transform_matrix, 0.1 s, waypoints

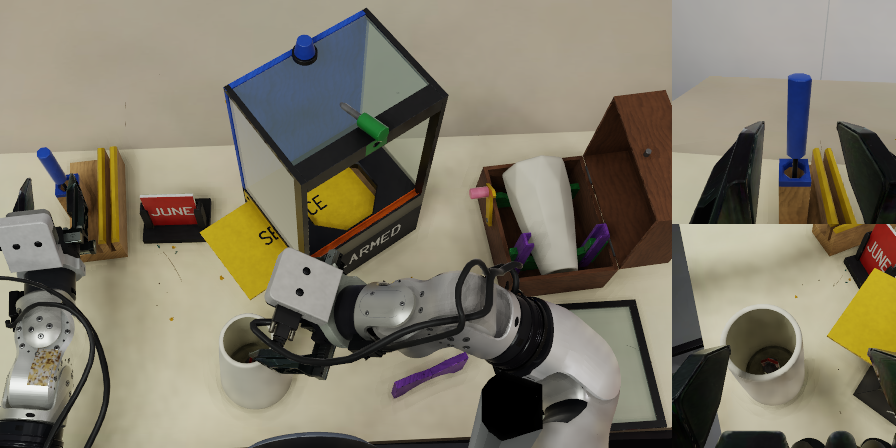R 251 39 148, 25 71 -66, 94 -33 0, 79. L 410 273 138, 99 10 3, 10 -100 1, 39. Camera -9 2 875, 44 -4 -90, -5 -100 1
right matrix: 0.215 0.944 0.252 0.251 0.619 -0.331 0.712 0.039 0.756 0.003 -0.655 0.148; gripper: 0.079
left matrix: -0.029 0.096 0.995 0.410 0.007 -0.995 0.096 0.273 1.000 0.010 0.028 0.138; gripper: 0.039

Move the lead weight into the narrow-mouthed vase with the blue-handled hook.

right matrix: 0.231 0.939 0.255 0.247 0.607 -0.344 0.717 0.002 0.760 -0.011 -0.649 0.164; gripper: 0.080
left matrix: -0.016 0.096 0.995 0.428 0.005 -0.995 0.096 0.275 1.000 0.007 0.015 0.133; gripper: 0.040
